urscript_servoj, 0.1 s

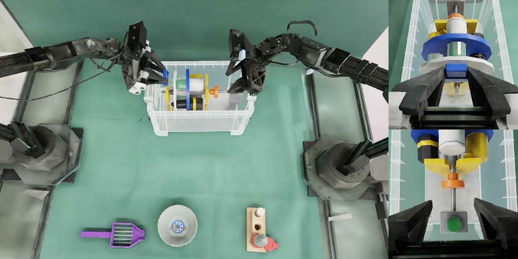R joints -40 -5 21 32 52 -60, 197 -102 191, -5 58 -81, 100 8 0, 56. L joints 39 -12 34 -59 34 77, 186 89 227, 5 -82 -57, -100 -7 0, 23. Camera -281 -12 924, 40 1 -92, 5 -100 1
servoj([-0.6944, -0.0949, 0.3646, 0.5642, 0.9059, -1.0496]) # right
rq_move(64) # right
servoj([0.6837, -0.2034, 0.5848, -1.0280, 0.5973, 1.3417]) # left
rq_move(177) # left

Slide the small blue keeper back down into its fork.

rq_move(62) # right
servoj([0.6814, -0.1982, 0.5969, -1.0447, 0.5892, 1.3611]) # left
rq_move(255) # left
